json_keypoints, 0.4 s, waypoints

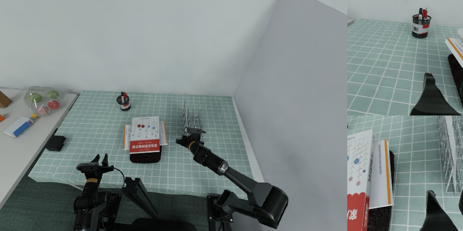R 287 -112 207, 72 24 -65, 7 -96 -27, 27. L 178 317 170, 96 11 -24, 11 -99 -1, 33. Camera -113 -39 904, 62 0 -79, 3 -100 3
{"right": {"points": [200.1, -140.5, 284.9, 285.0, -89.4, 213.4, 288.4, -134.4, 200.6]}, "left": {"points": [61.8, 303.9, 199.0, 180.5, 290.2, 169.9, 174.7, 343.3, 170.4]}}

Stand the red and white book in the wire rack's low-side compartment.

{"right": {"points": [189.0, -133.5, 238.5, 264.8, -47.2, 193.6, 269.3, -90.1, 155.6]}, "left": {"points": [61.8, 303.8, 199.3, 180.5, 290.0, 170.1, 174.6, 343.5, 170.6]}}
